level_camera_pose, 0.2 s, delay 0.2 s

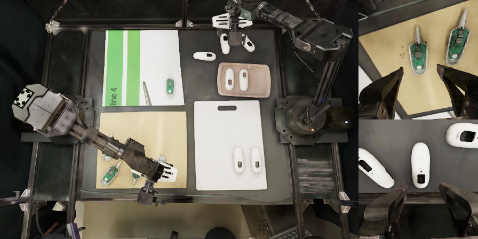R 200 927 579, 0 100 0, -100 0 -5, 52. L -80 920 22, 0 100 0, -98 0 22, 55. Camera 986, 0 98 22, 100 0 0
R550732395500600500400500495052 L480730255500600500402500522055

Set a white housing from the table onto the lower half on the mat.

R550742394500600500400500495052 L480730255500600500402500522056
